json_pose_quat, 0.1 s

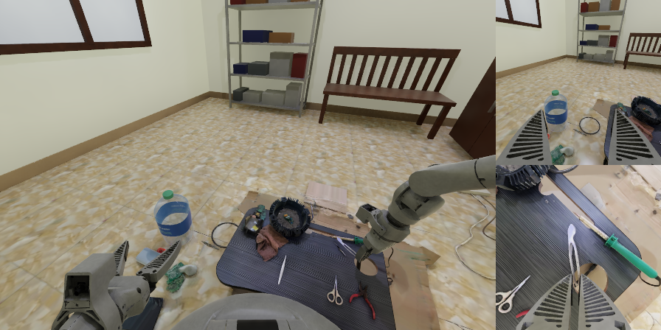R 461 -395 49, 13 5 -99, 38 -92 0, 12. L 341 254 294, 94 -1 -34, 0 -100 3, 119. Base. Camera 37 26 727, 84 -1 -55, -1 -100 1
{"right": {"position": [0.461, -0.395, 0.049], "rotation": [0.011, -0.978, -0.195, -0.068], "gripper": 0.012}, "left": {"position": [0.341, 0.254, 0.294], "rotation": [0.013, 0.817, 0.010, 0.576], "gripper": 0.119}, "base": [0.000, 0.000, 0.000]}

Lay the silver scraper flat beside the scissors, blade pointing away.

{"right": {"position": [0.449, -0.374, 0.050], "rotation": [0.009, -0.986, -0.151, -0.067], "gripper": 0.008}}
